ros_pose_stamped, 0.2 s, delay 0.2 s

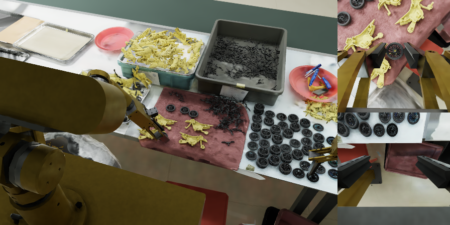R 433 -466 120, 2 0 -100, -1 -100 0, 91. L 507 75 30, 31 -39 -87, -76 -64 1, 38. Camera -142 -165 881, 65 22 -73, 32 -95 0
right_pose: {position: {x: 0.4330, y: -0.4662, z: 0.1203}, orientation: {x: -1.000, y: 0.003, z: -0.009, w: 0.000}}
right_gripper: {position: 0.0910}
left_pose: {position: {x: 0.5067, y: 0.0747, z: 0.0301}, orientation: {x: 0.877, y: -0.406, z: 0.231, w: 0.113}}
left_gripper: {position: 0.0384}

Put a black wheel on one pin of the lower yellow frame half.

right_pose: {position: {x: 0.4331, y: -0.4664, z: 0.1204}, orientation: {x: -1.000, y: 0.003, z: -0.009, w: 0.000}}
left_pose: {position: {x: 0.5065, y: 0.0745, z: 0.0300}, orientation: {x: 0.877, y: -0.406, z: 0.231, w: 0.113}}
left_gripper: {position: 0.0534}
